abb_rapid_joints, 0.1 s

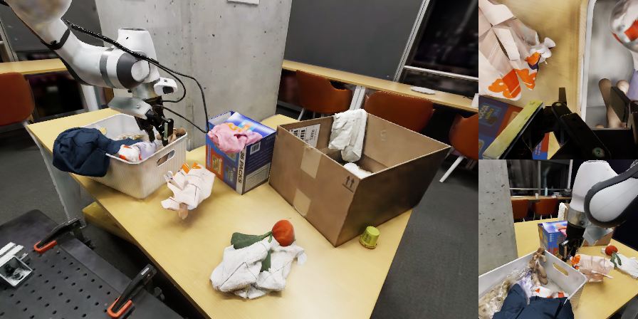R joints 18 37 -2 -99 -1 144 10, 677 193 205, 13 1 -99, -12 99 0, 53. Camera 172 -432 606, 74 44 -51, 54 -84 7
MoveAbsJ [18.3,37.4,-2.4,-99.1,-0.7,143.8,9.8], vmax, fine, tool0;
g_MoveTo 52.8;

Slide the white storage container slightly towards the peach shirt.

MoveAbsJ [17.9,41.4,-2.1,-97.1,-0.5,146.4,9.4], vmax, fine, tool0;
